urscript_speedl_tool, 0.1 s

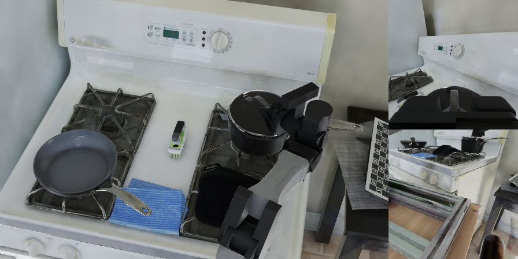R 176 995 1006, -55 3 83, 83 4 55, 12. Camera 1141, 0 73 69, 100 0 0

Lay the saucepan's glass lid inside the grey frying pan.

speedl(in_tool([0.088, -0.003, -0.002, -0.03, 0.11, 0.00]), a=5)
rq_move(255)
